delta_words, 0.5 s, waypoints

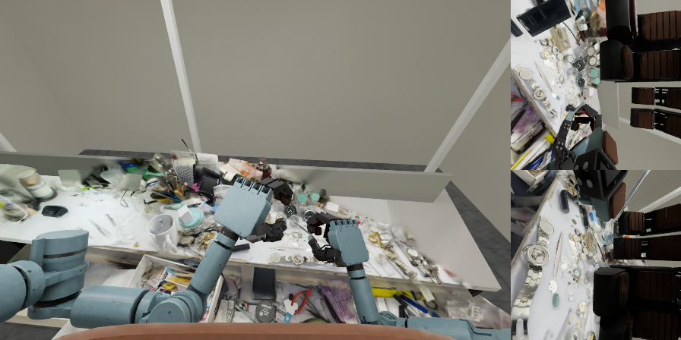R 161 550 379, -63 68 38, -24 30 -92, 6, tips -72 -82 99, -69 -98 103, -44 -102 97, -14 -81 62, 5 -92 52. L 64 403 340, 55 79 27, 15 -42 90, 36, tips -73 78 104, -75 122 111, -53 136 111, -12 83 62, 8 92 53. Base. Camera 698, 0 63 78, 100 1 0

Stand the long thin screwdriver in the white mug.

R left 45 up 23 near 9 tipnear 4 ccw 19 tipleft 12 close 2t500500500i500500500m500500500r500500500l500500500 L right 0 open 1t500500500i500500500m500499500r500500500l500500500 B500500500
